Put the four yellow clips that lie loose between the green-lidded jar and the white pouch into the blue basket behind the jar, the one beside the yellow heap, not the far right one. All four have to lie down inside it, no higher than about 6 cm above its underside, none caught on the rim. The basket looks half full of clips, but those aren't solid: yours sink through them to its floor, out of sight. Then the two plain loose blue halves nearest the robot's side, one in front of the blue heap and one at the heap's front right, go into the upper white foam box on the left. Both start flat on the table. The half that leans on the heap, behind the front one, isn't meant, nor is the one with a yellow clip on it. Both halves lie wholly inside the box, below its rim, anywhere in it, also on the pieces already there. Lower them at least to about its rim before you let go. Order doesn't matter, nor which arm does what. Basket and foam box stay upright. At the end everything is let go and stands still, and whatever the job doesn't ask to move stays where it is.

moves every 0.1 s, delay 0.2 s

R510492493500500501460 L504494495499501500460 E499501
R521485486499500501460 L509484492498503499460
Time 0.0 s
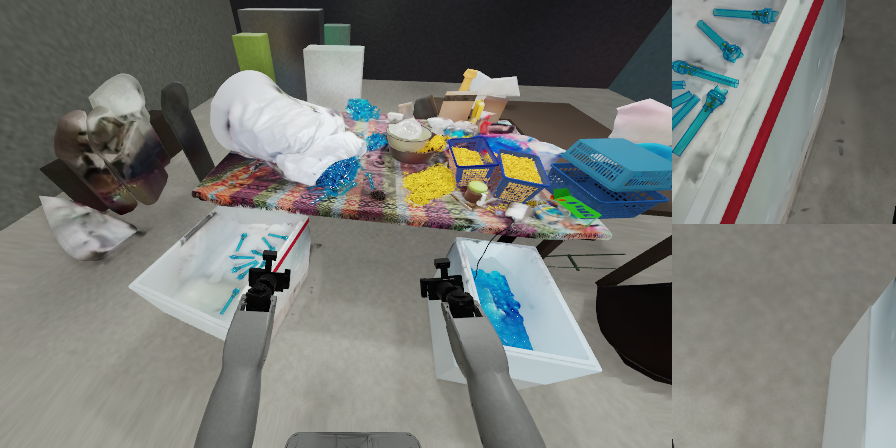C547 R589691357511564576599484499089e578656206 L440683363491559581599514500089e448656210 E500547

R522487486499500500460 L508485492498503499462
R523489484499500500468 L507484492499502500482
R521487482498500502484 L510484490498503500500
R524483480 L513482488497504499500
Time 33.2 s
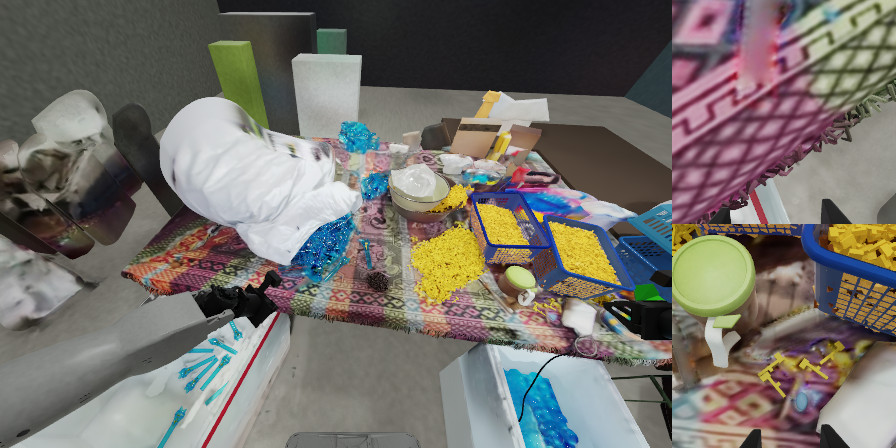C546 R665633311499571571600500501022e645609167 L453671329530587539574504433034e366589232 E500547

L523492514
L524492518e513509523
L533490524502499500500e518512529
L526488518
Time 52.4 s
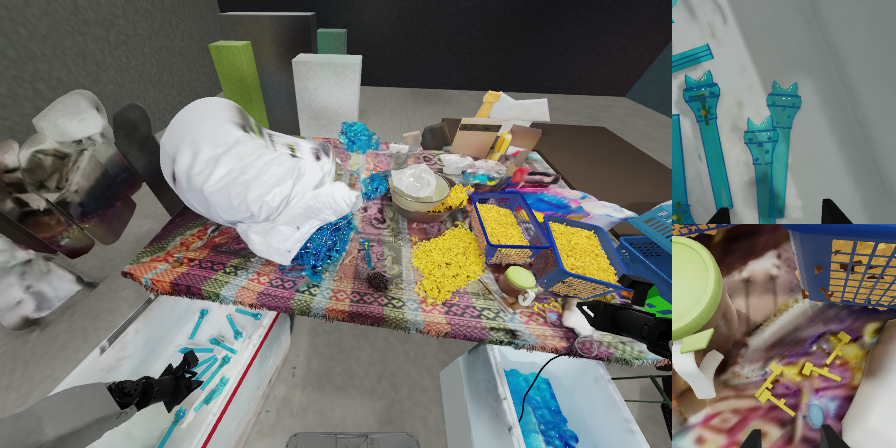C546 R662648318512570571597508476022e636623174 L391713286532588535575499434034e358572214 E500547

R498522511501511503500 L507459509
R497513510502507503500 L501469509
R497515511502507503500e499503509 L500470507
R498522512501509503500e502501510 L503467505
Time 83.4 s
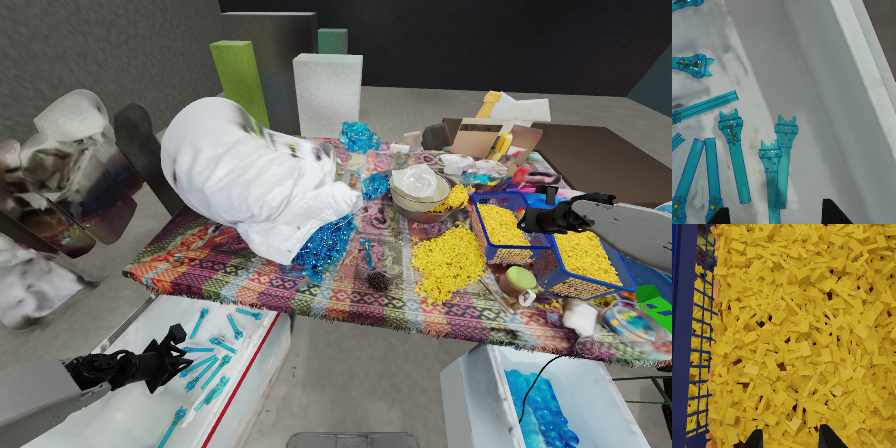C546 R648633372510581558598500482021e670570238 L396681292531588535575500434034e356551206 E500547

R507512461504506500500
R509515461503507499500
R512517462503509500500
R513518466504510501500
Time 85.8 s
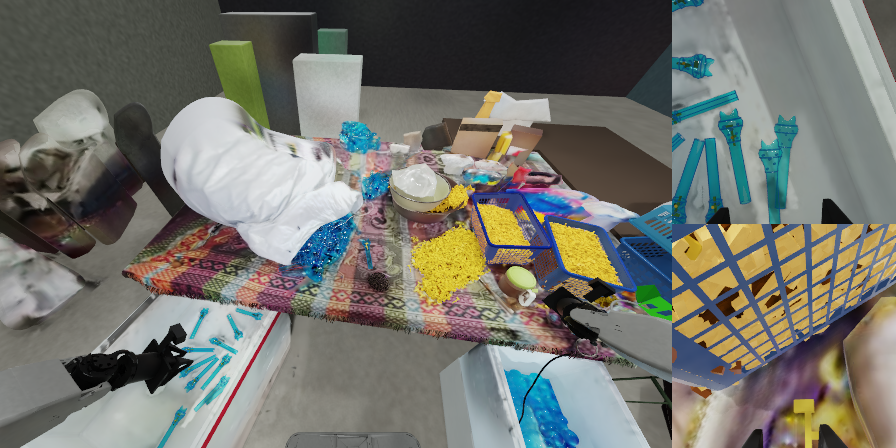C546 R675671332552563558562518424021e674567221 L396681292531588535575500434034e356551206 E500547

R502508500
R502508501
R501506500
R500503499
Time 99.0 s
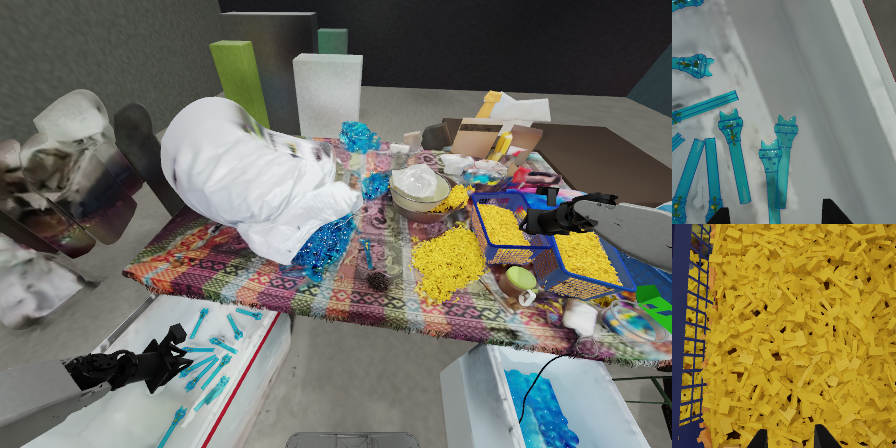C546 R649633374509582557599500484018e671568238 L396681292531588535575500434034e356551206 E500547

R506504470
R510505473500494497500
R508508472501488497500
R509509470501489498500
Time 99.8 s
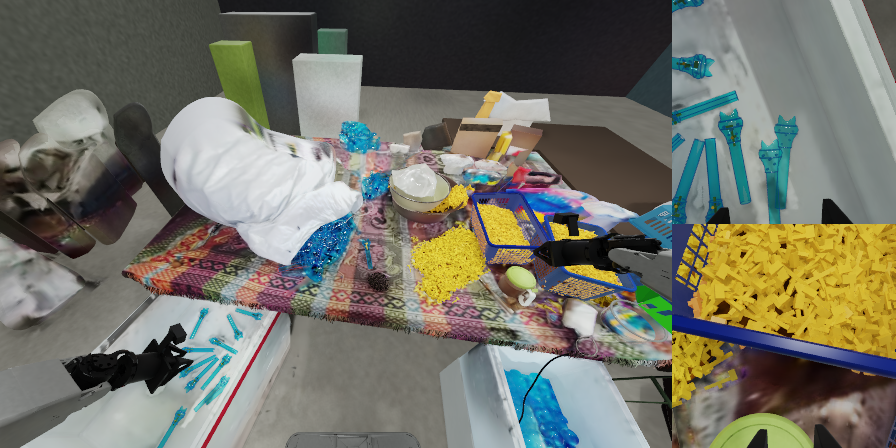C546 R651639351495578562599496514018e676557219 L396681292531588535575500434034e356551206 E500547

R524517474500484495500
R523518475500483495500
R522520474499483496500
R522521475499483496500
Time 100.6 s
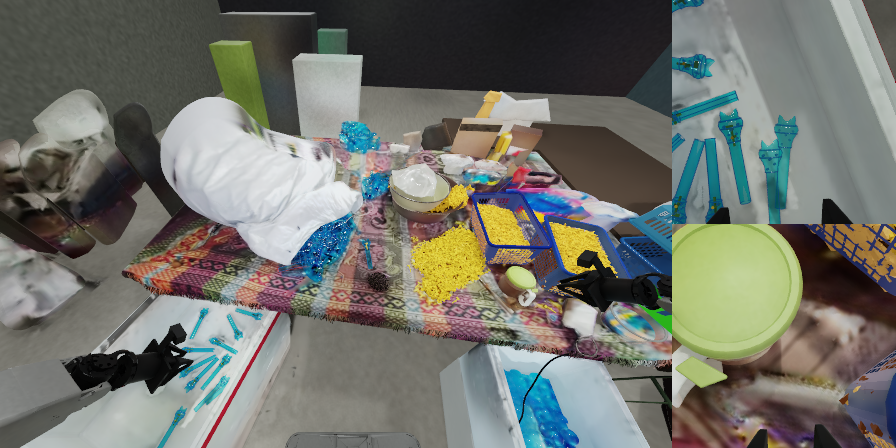C546 R667654332473580553577485562018e676553211 L396681292531588535575500434034e356551206 E500547

R508524490500489498500
R509526489499490498500
R506520490499494499500
R502515497500497500500
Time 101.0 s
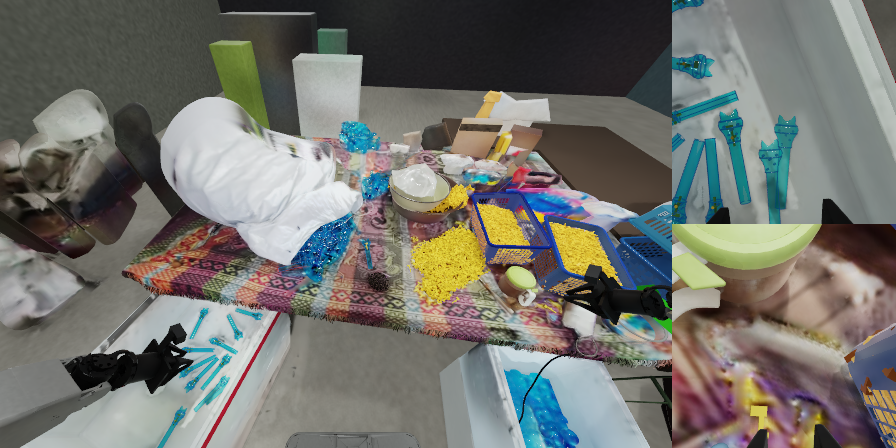C546 R671662328468581549568483571018e676555213 L396681292531588535575500434034e356551206 E500547

R499515499500498500500
R498515500500498500500
R497513499499498500500
R499511499
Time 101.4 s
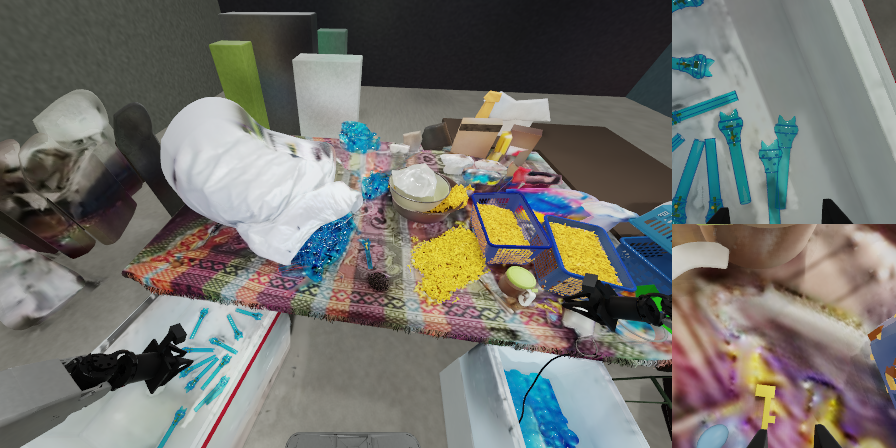C546 R672668327467581548565483574018e676558215 L396681292531588535575500434034e356551206 E500547

R499509500500499500500
R499509499
R499509498499498499500
R499509498
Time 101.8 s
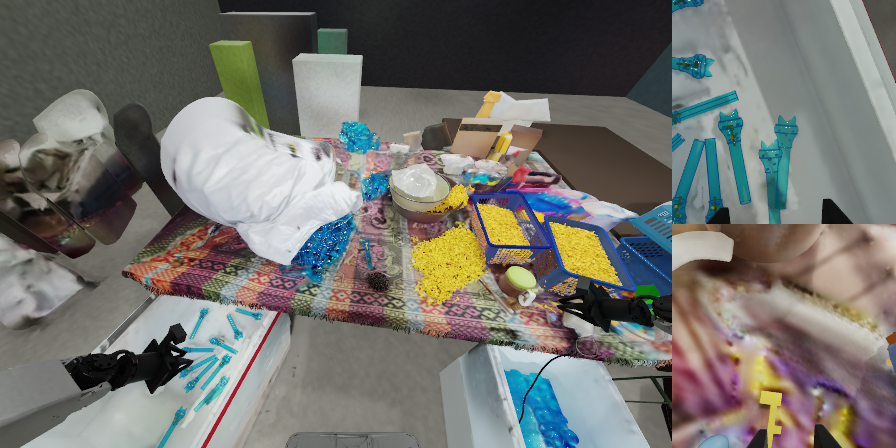C546 R671671328466581548564483575018e676560217 L396681292531588535575500434034e356551206 E500547

R499505499
R499503498
R500501498
hold
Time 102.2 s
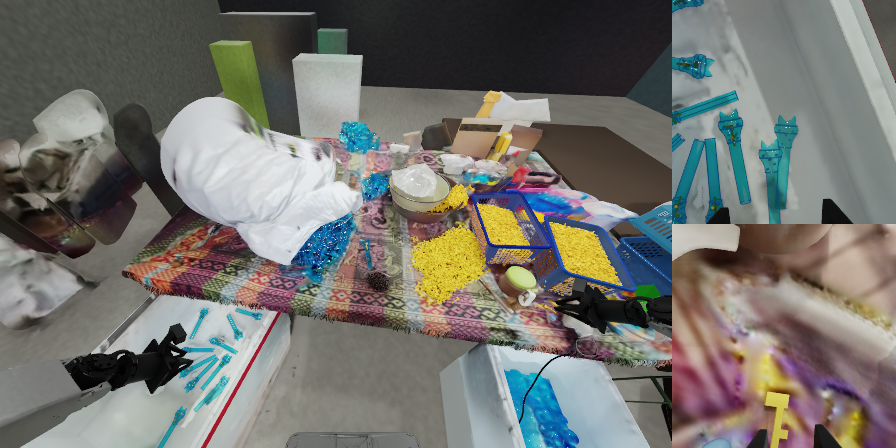C546 R671673328466582547563483576018e675561218 L396681292531588535575500434034e356551206 E500547

hold
hold
hold
hold
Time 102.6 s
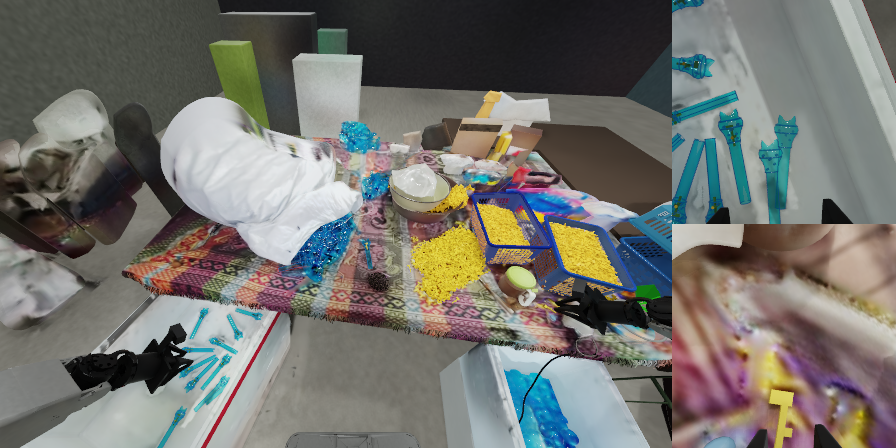C546 R671674327466582547563483576018e675561218 L396681292531588535575500434034e356551206 E500547

R498501502500500500483
R496502504500500500483
R495502504500500500495
R494501504
R495501505
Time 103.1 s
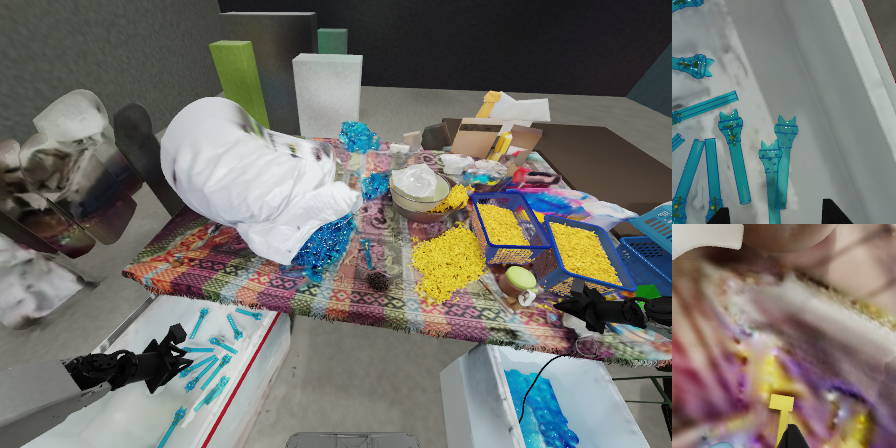C546 R670674328466582547563483576000e675562218 L396681292531588535575500434034e356551206 E500547

R496500504
R495500505
R495500506
R496500505
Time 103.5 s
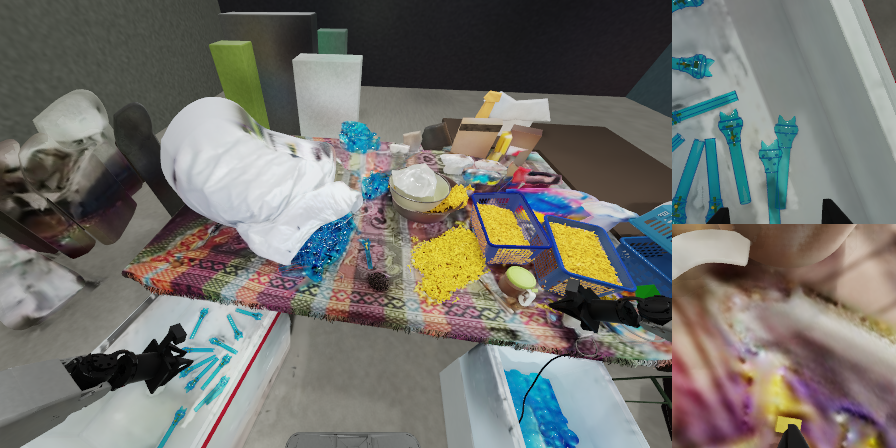C546 R669675329466582546562483576000e675563219 L396681292531588535575500434034e356551206 E500547

R496500504
R497500504
R498500504
R499500503
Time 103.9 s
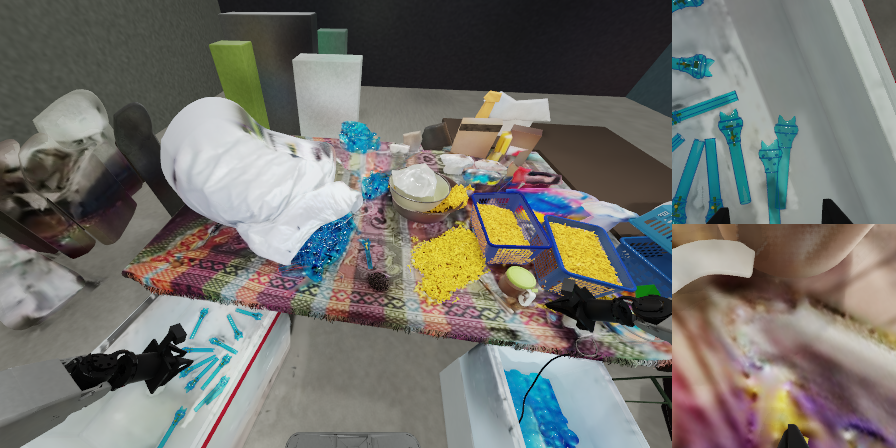C546 R667677329466582546562483576000e675564220 L396681292531588535575500434034e356551206 E500547

R500500502
R500500502
R500500502
R499500502
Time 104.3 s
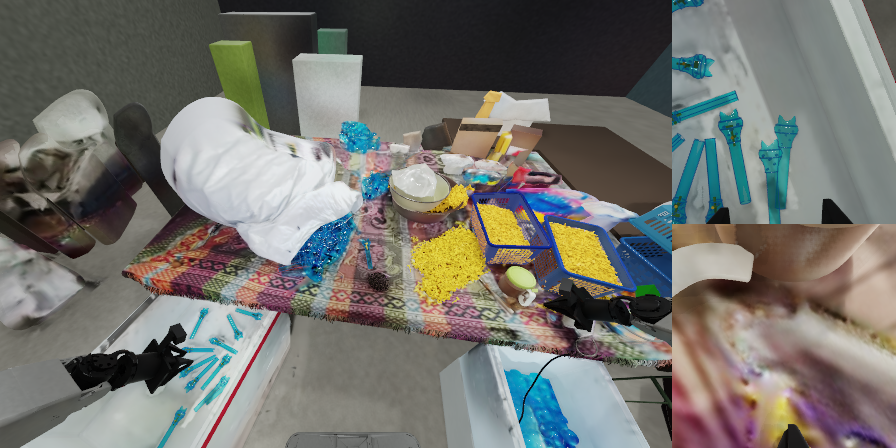C546 R667677330466582546563483576000e675565220 L396681292531588535575500434034e356551206 E500547

R500500502
R499500502
R499501502
R499501502
R499502501
R500500500
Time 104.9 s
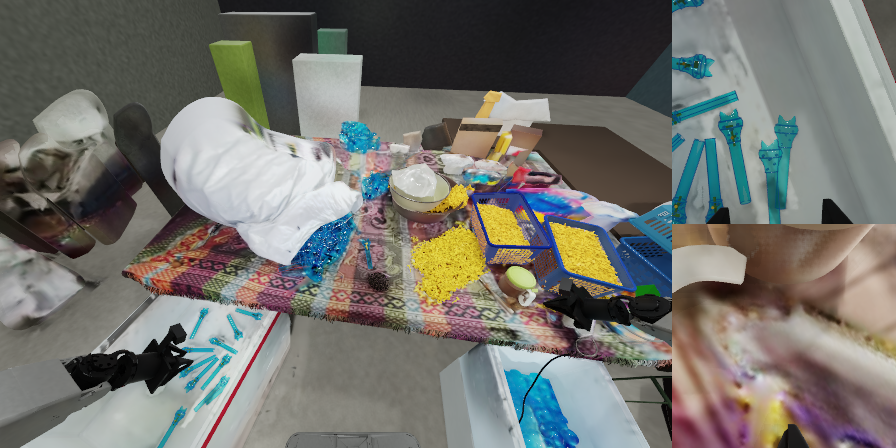C546 R667677331466581547563482576000e675565221 L396681292531588535575500434034e356551206 E500547

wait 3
R500500500
hold
R497501500
R494501499
R491501498
R487501497
R484501495
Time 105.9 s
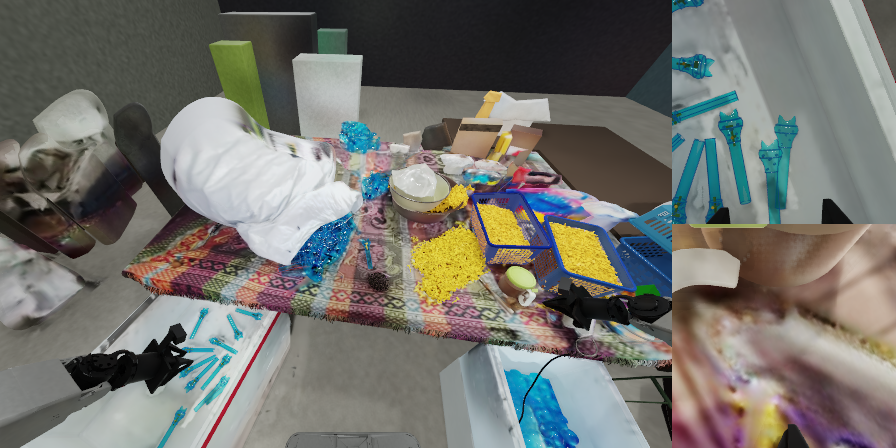C546 R666677332467581548563481575000e675565221 L396681292531588535575500434034e356551206 E500547

R484501494
R487501494
R489501494
R494498495
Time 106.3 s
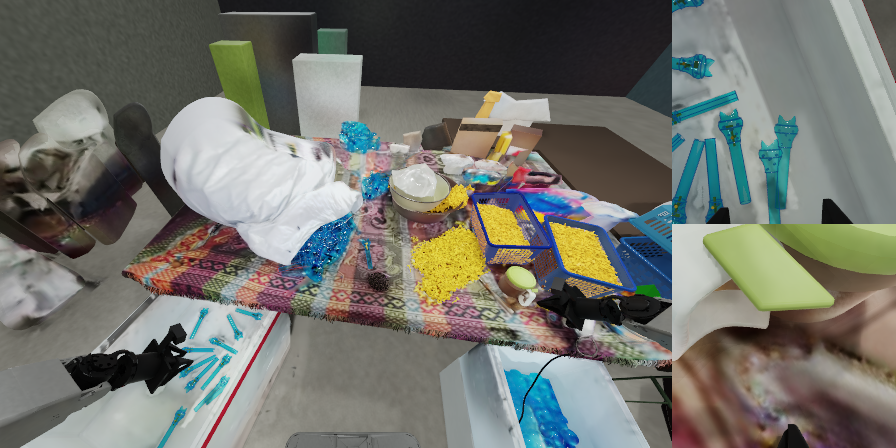C546 R661677331466581548563481575000e675565220 L396681292531588535575500434034e356551206 E500547

R497494495
R502489494
R505484493
R508484495
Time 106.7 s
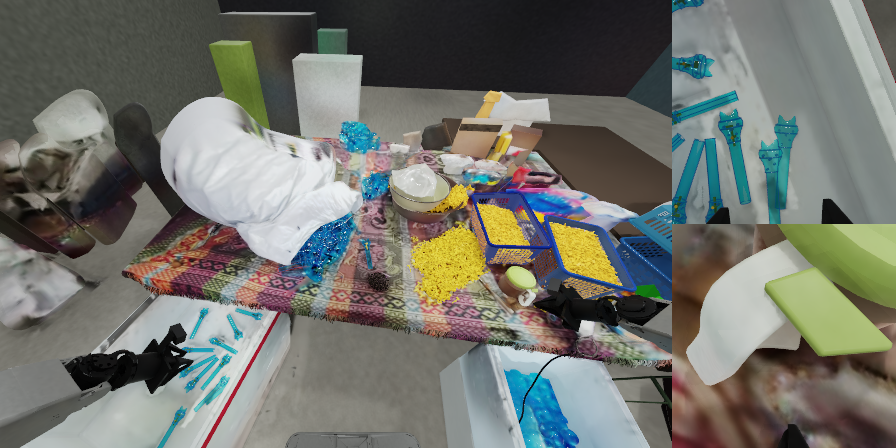C546 R659677329465582546563483576000e675563219 L396681292531588535575500434034e356551206 E500547

R508489496
R506491498
R504492498
R504492497
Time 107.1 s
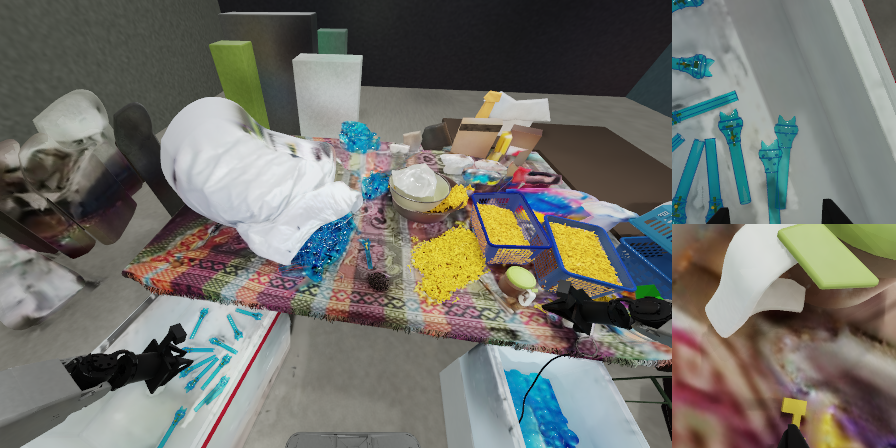C546 R662674327467582546563483576000e676560217 L396681292531588535575500434034e356551206 E500547

R504492498
R502494500
R500495501
R499495502
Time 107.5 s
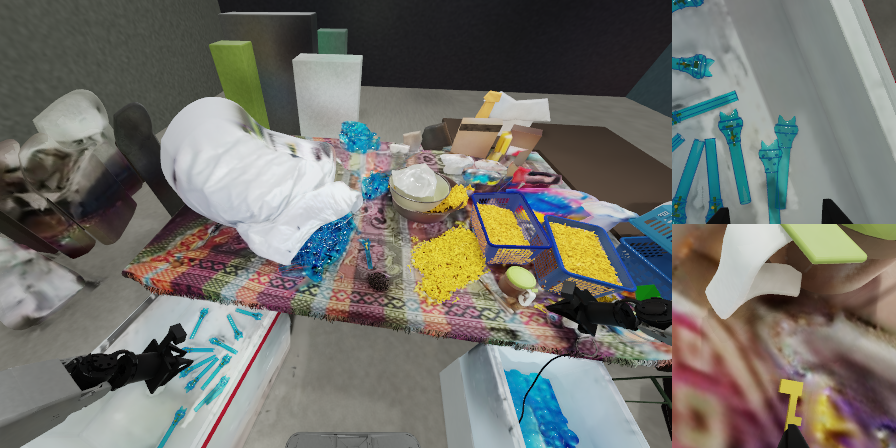C546 R663673326467583546563483576000e676560216 L396681292531588535575500434034e356551206 E500547

R499496502
R499496502
R499496501
R500497500
R500498500
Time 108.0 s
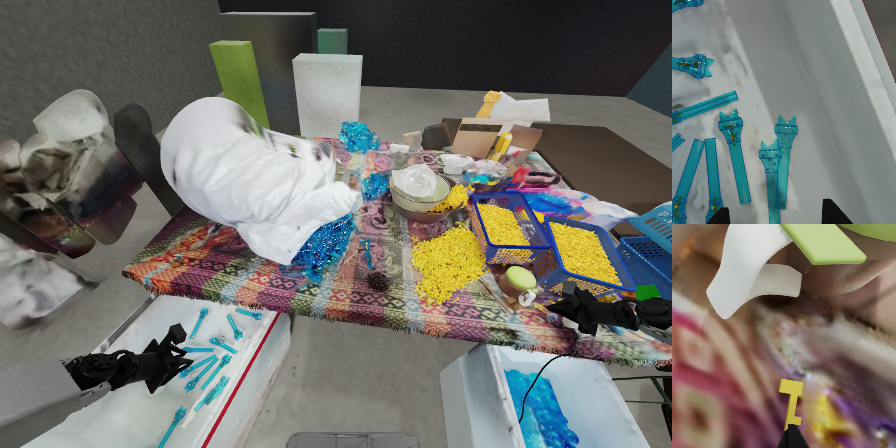C546 R663673326467582546562483576000e676559216 L396681292531588535575500434034e356551206 E500547

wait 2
R500501501496503505522
R500503503492507509522
R503505506491508509517
R498505508491507509500
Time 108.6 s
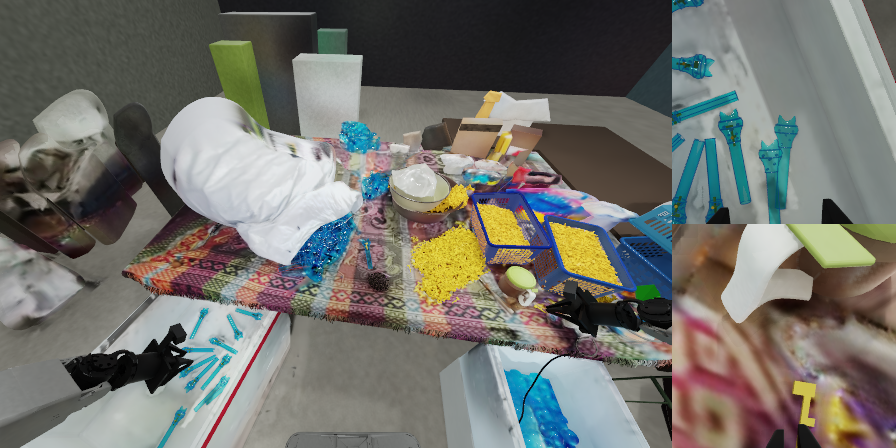C546 R664673324463582543567492574019e676560217 L396681292531588535575500434034e356551206 E500547

R498505507491507510500
R499505507490508510500
R501503506494505505500
R499500506
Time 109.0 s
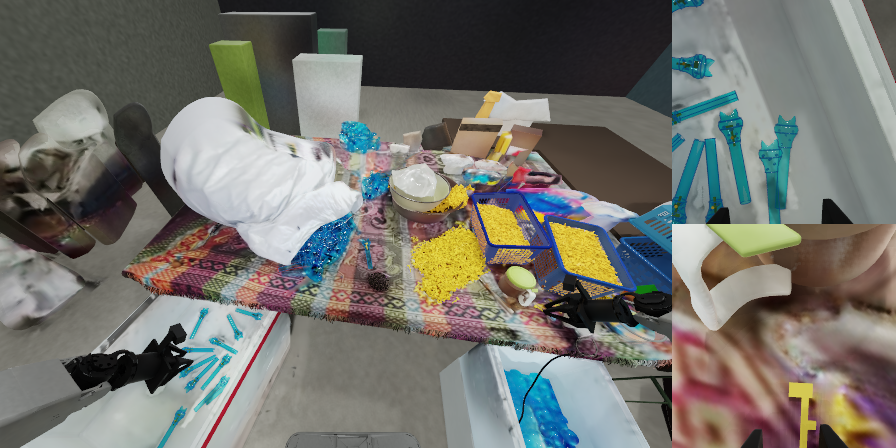C546 R663676326455582535574513566021e675564220 L396681292531588535575500434034e356551206 E500547

R499498503
R500498502
R500498502
R500498501
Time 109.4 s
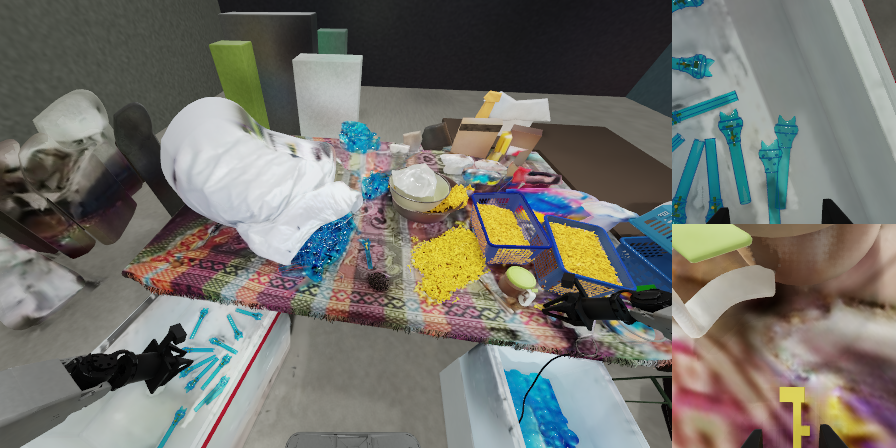C546 R663676327454582534575514565021e674566222 L396681292531588535575500434035e356551206 E500547

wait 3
R498500502
R496501504
R496501504
R495502504
R495502505
R496502504
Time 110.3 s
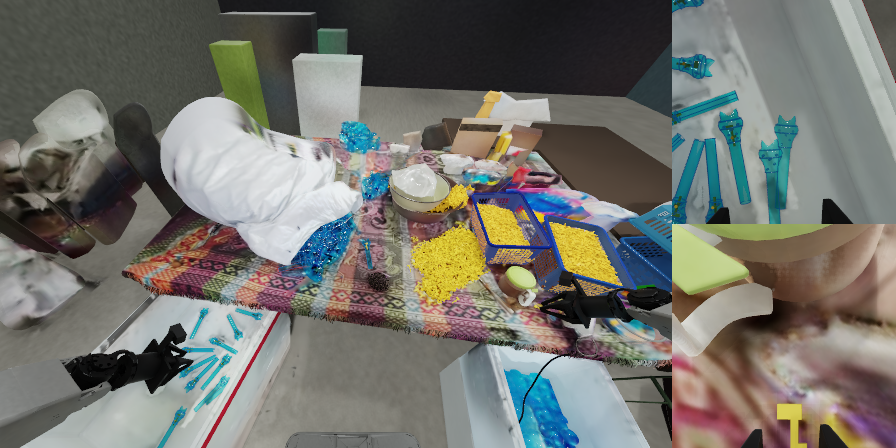C546 R662676328454582535575514565021e674567223 L396681292531588535575500434035e356551206 E500547

R496502504
R496502504
R496502504
R496501504
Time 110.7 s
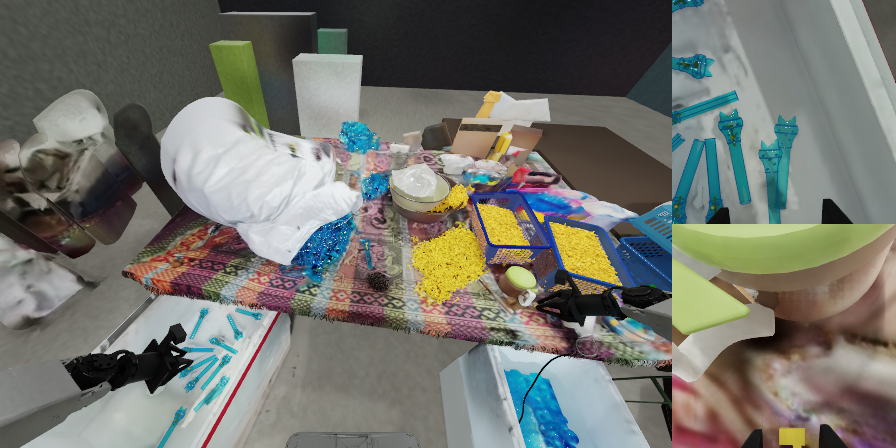C546 R660677330454582535575514565021e674568224 L396681292531588535575500434035e356551206 E500547

R498502502
R500502501
R500503500
R500503500
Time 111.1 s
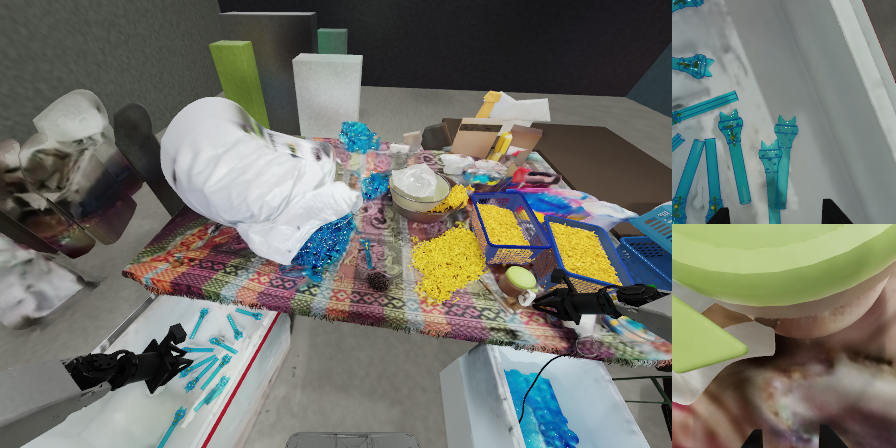C546 R659677331454582535575514565021e673569225 L396681292531588535575500434035e356551206 E500547

R500503499
R500503499
R500503498
R500503498
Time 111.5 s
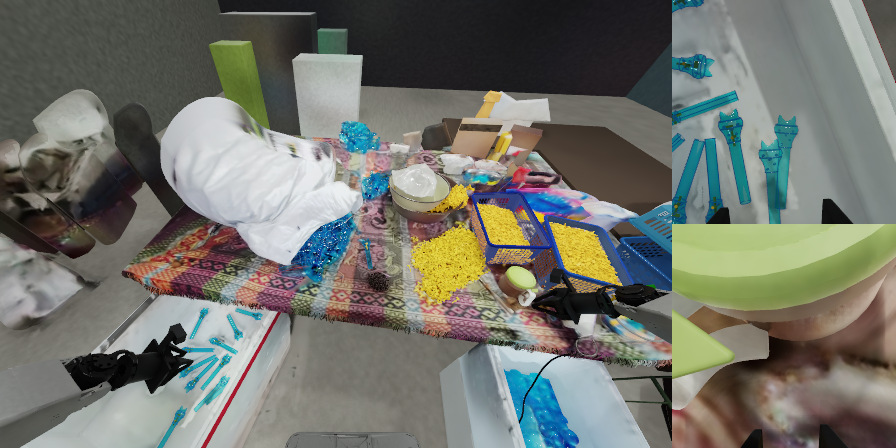C546 R659678331454582535575514565021e673569225 L396681292531588535575500434035e356551206 E500547

R500504498
R500504498
R500504499
R500504499
R500500500
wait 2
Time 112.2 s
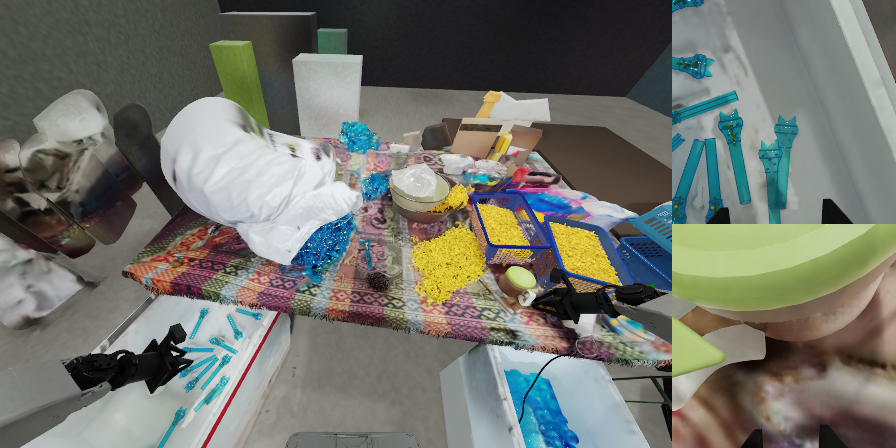C546 R659678332454582535575515565021e673569225 L396681292531588535575500434035e356551206 E500547

hold
R500501499500500500479
R501501499500500500479
R499500499500500500492
R499500499500500500492
R500500499500500500492
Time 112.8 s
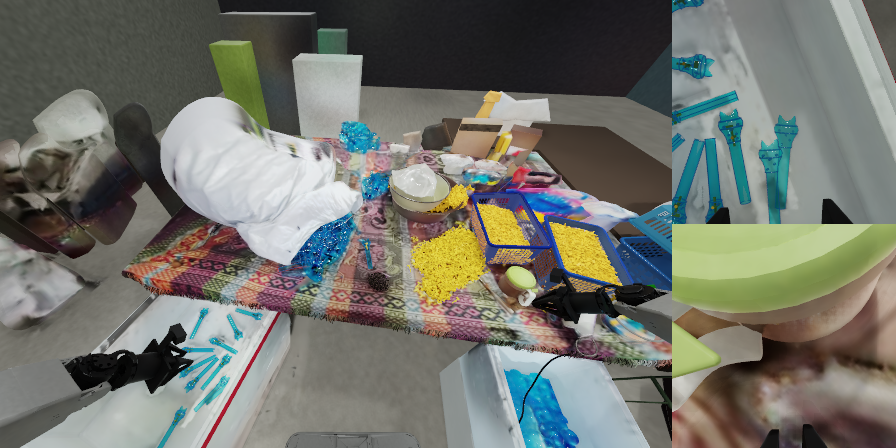C546 R659678332454582535575514564009e673569225 L396681292531588535575500434035e356551206 E500547

R502491497
R503482495
R507469492500502500492
R514460490500505499492
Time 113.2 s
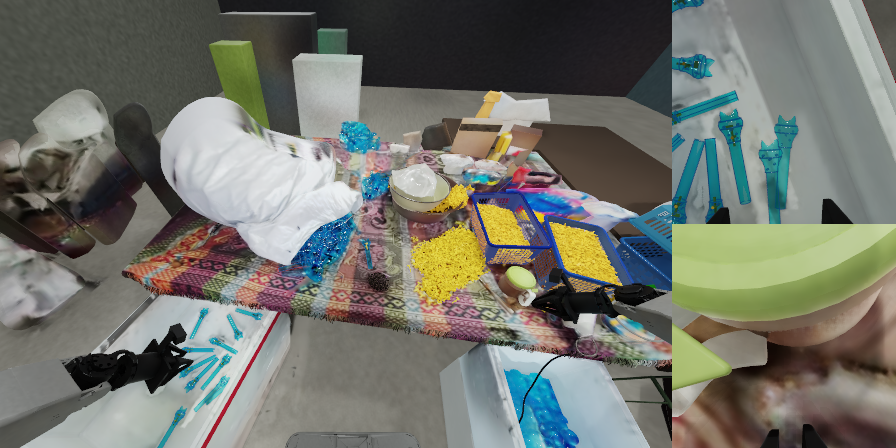C546 R658677331454581535574514565009e674567223 L396681292531588535575500434035e356551206 E500547

R512454496502510498492
R507453501503514498492
R499457501503515498492
R498459502502515498492
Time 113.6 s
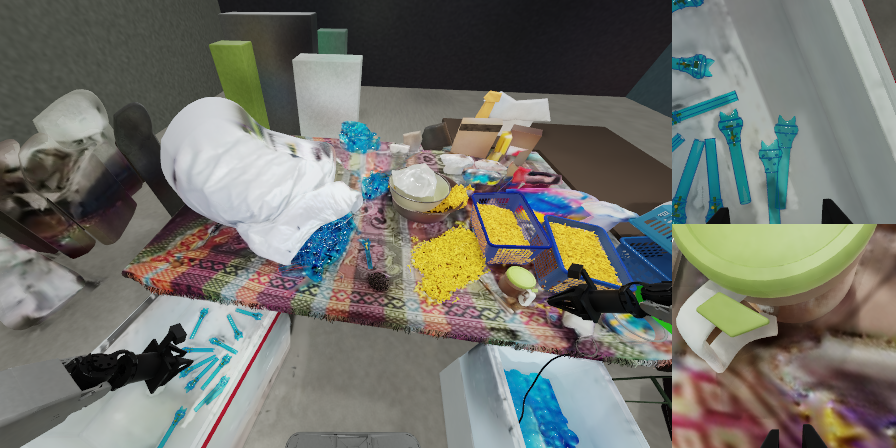C546 R662662328461582541583512555009e676558216 L396681292531588535575500434035e356551206 E500547

R498474501501508499492
R500487501
R501496500
hold
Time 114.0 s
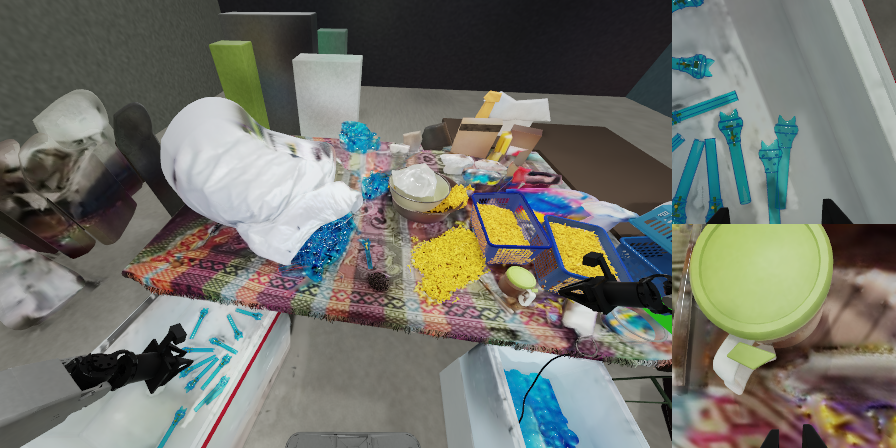C546 R662652329468582548590509543009e676551210 L396681292531588535575500434035e356551206 E500547

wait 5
R494492513501507499492
R488485524502514498492
R486486519502509500492
R484484521502508500492
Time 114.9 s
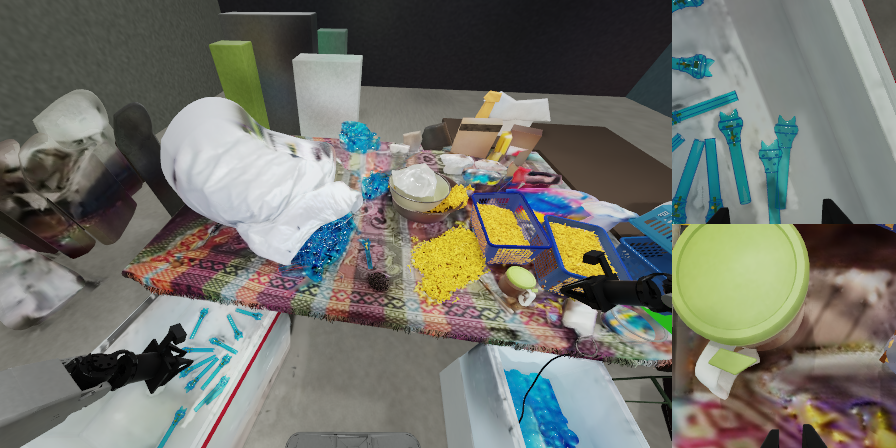C546 R661650333477583551594506533009e676551210 L396681292531588535575500434035e356551206 E500547

R488483525502514499492
R487487519501510500492
R483485522502508500492
R486484525502513498492
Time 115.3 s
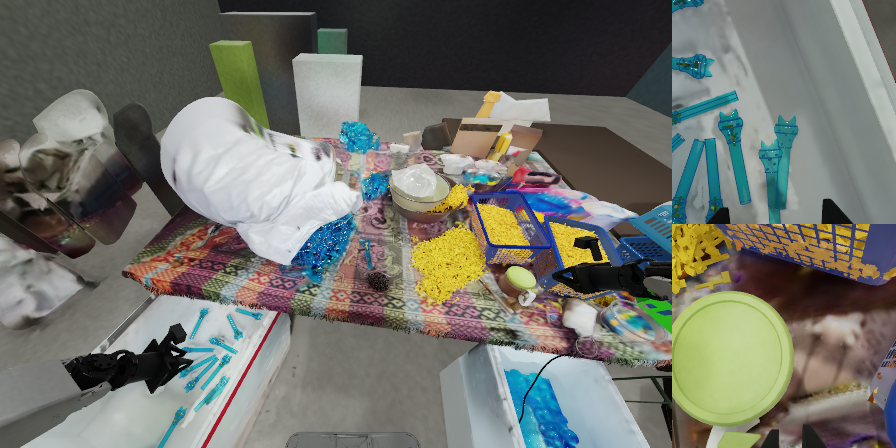C546 R656644341485581557598505519009e676553213 L396681292531588535575500434035e356551206 E500547

R486488519501509500492
R483486524501508501492
R489486528501512499492
R488487528501510499492
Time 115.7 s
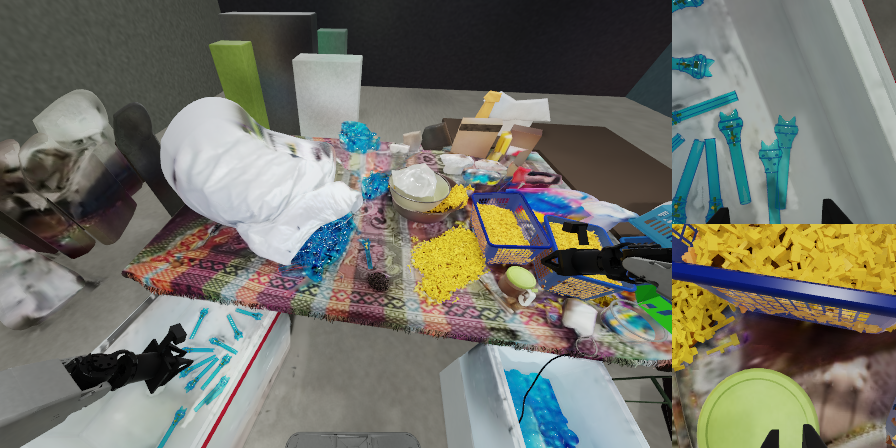C546 R653640349497581559600502503009e676557219 L396681292531588535575500434035e356551206 E500547

R486488532501507500492
R492491534499508500492
R493491537499508500492
R494494539499504501492
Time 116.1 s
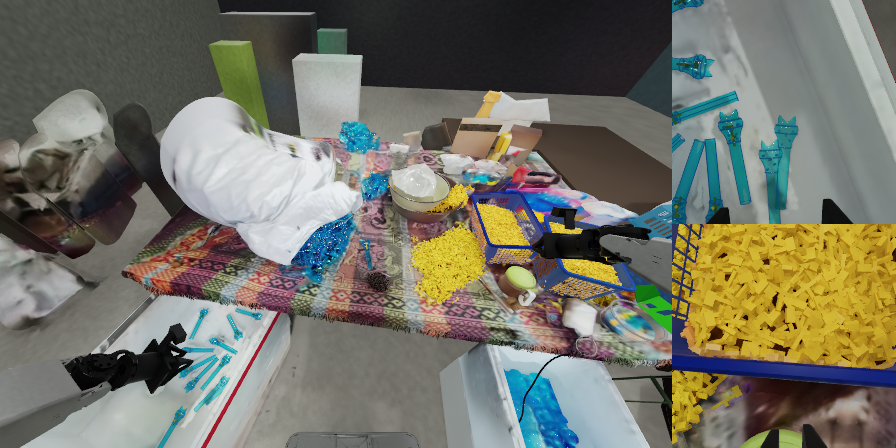C546 R650636360508581558599499488009e674563228 L396681292531588535575500434035e356551206 E500547

R498499539498502501492
R504502537497502501492
R503508536
R502514535498500501492
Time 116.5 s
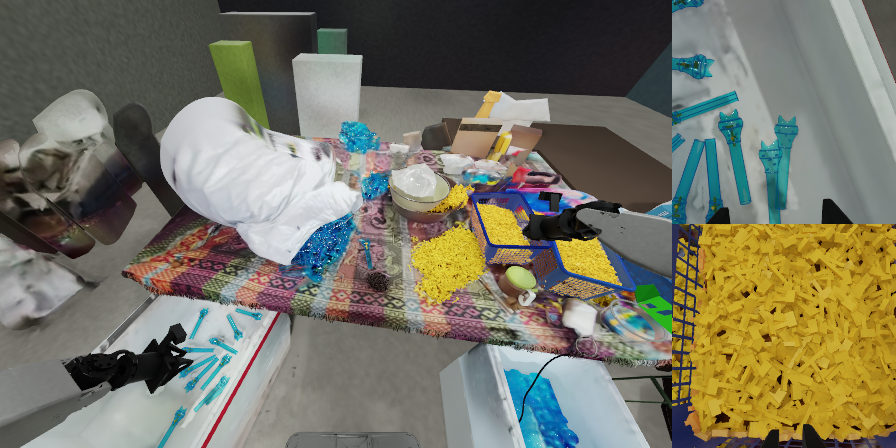C546 R650636374510583555599499483009e669570241 L396681292531588535575500434035e356551206 E500547

R503518531e482520530
R501523528
R500530523498500501492
R501536518
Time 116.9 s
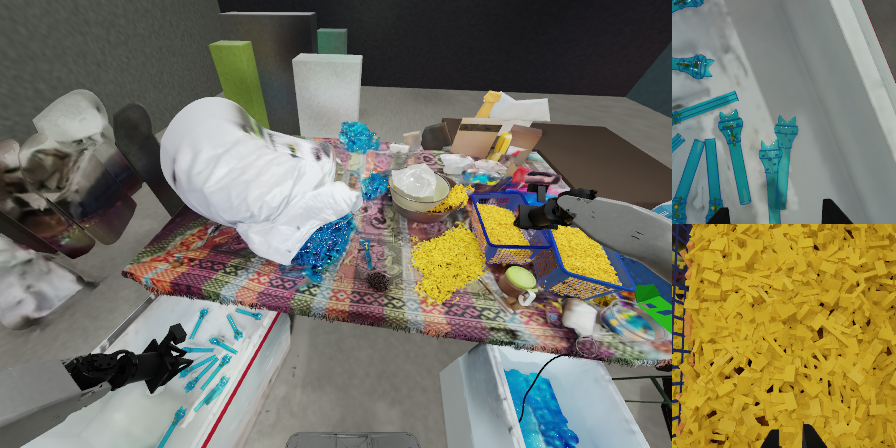C546 R652640388509583555599500483009e663577252 L396681292531588535575500434035e356551206 E500547

R501534518
R500531518
R501529515
R500520511
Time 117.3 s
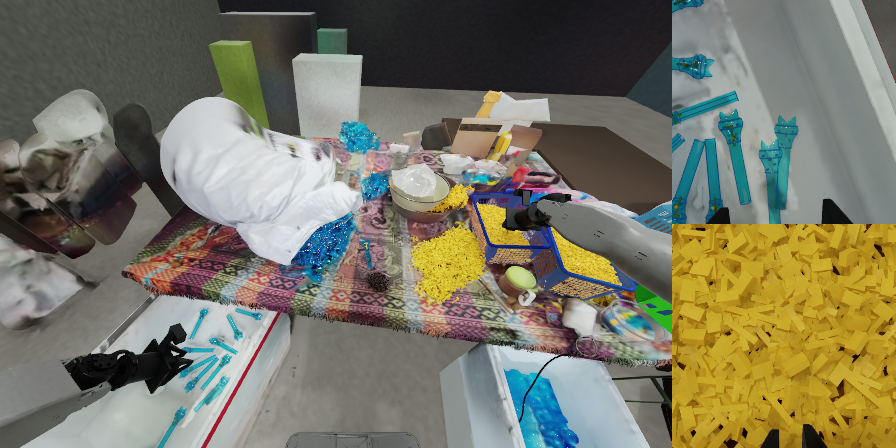C546 R653654395509585552599500483009e657583261 L396681292531588535575500434035e356551206 E500547

R500516509
R501515508
R503515506
R500512506
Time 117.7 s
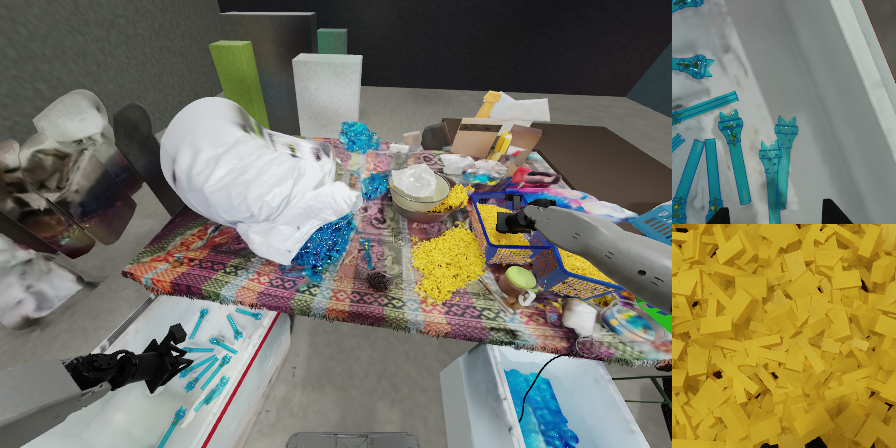C546 R654662399509585552599500483009e652586266 L396681292531588535575500434035e356551206 E500547

R499509506e495498508
R500507505e496496507
R501502506
R501499508
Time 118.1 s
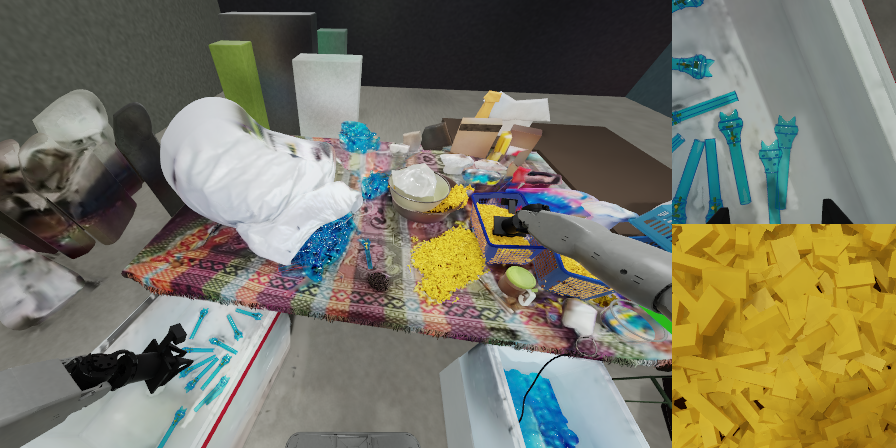C546 R654668399510586551599498484009e650588268 L396681292531588535575500434035e356551206 E500547

R500503506
R499504504
R500501503
R500500501
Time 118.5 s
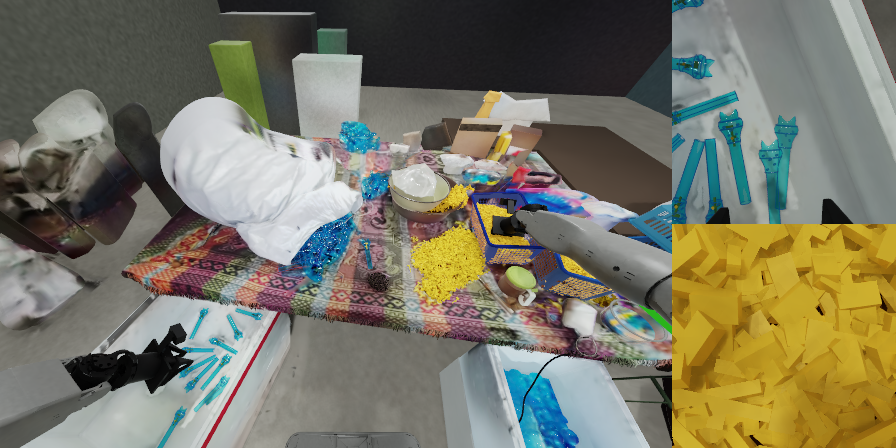C546 R654668402509585552599500483009e649588270 L396681292531588535575500434035e356551206 E500547

hold
hold
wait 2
R501499500500500500528
R501499500500500500528
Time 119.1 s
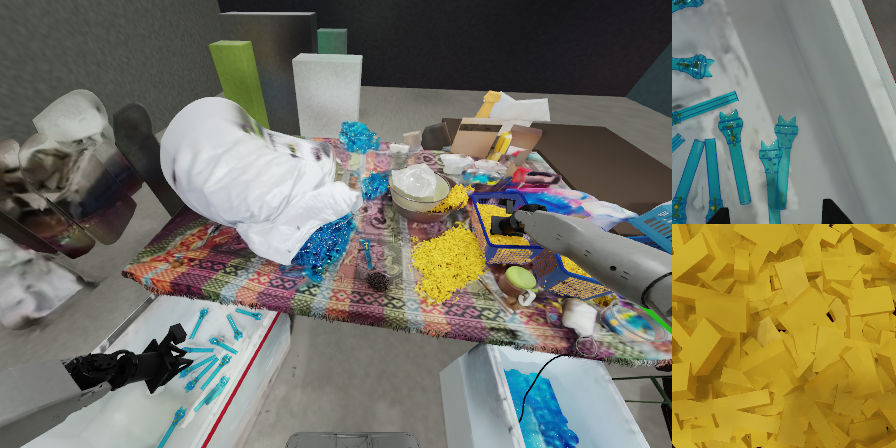C546 R654668402509585552599500483009e648588271 L396681292531588535575500434035e356551206 E500547

R500499500500500500521
hold
hold
hold
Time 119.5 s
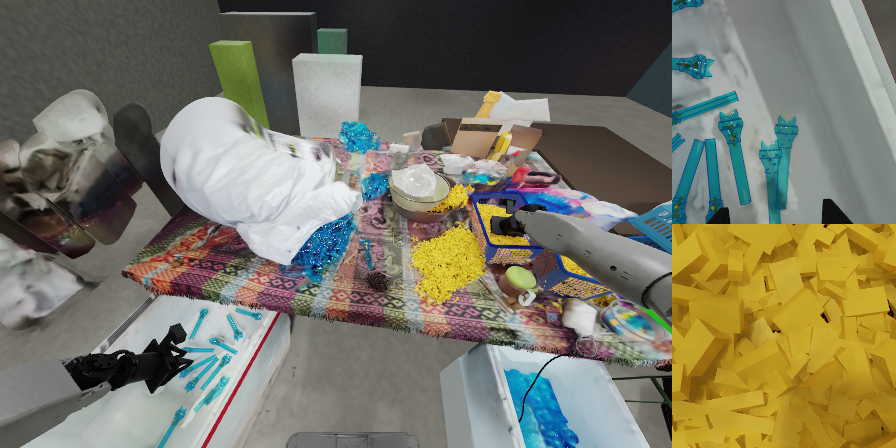C546 R654668402509585552599500483034e648588270 L396681292531588535575500434035e356551206 E500547

hold
R498482491
R497465483
R498453477
R507451473
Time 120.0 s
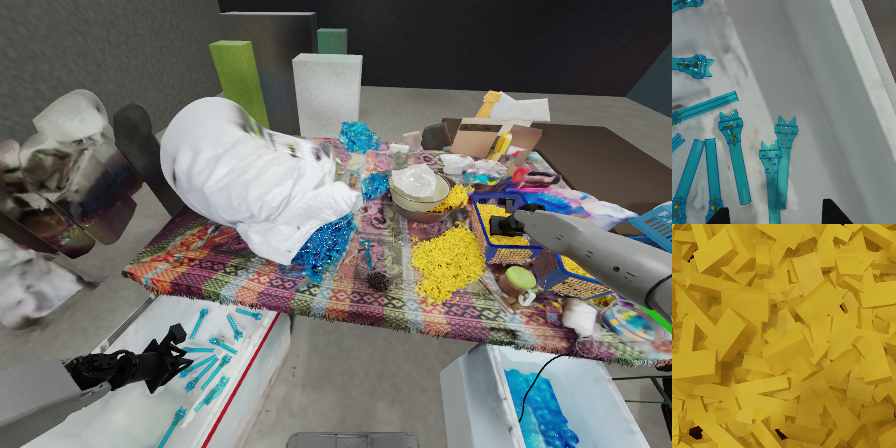C546 R650663400508585552599500484034e652586267 L396681292531588535575500434035e356551206 E500547

R504454469
R499456468501499500500
R496462463502499500500
R498468457503500499500
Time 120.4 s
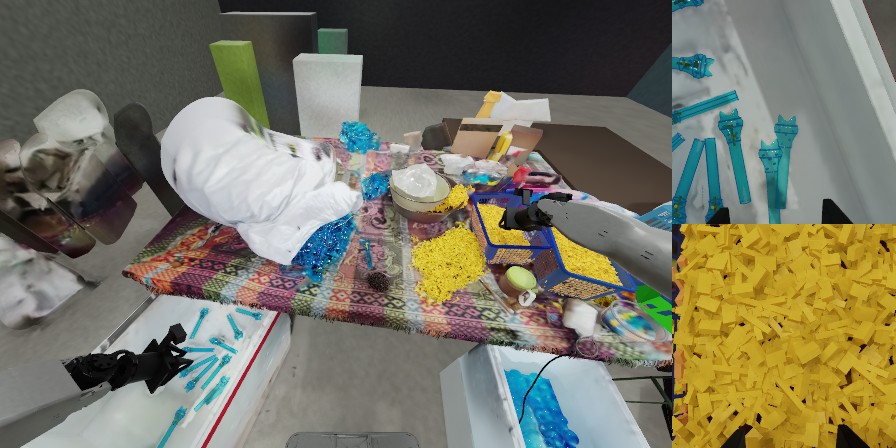C546 R650645389509584553599500484034e662577255 L396681292531588535575500434035e356551206 E500547

R498479457503500499500
R499490459502500499500
R499496465501500499500
R498499476
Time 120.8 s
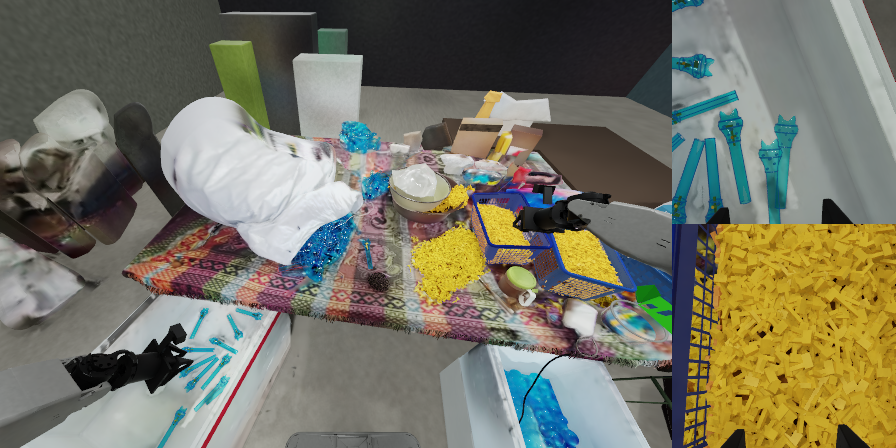C546 R649633374510581557599500484034e670569241 L396681292531588535575500434035e356551206 E500547

R498499481501500500500
R497500483
R498502481501500500500
R501502484
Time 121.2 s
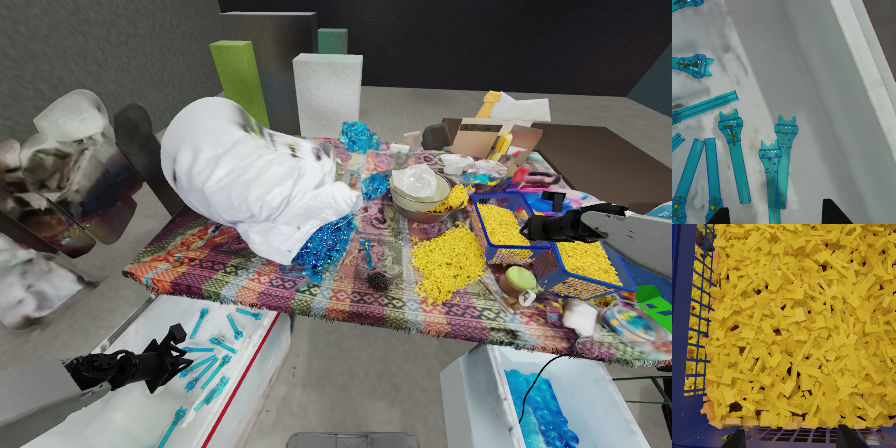C546 R646632367509580559599500485034e672565234 L396681292531588535575500434035e356551206 E500547

R501501487
R499501490
R498501490500500500500
R499501489
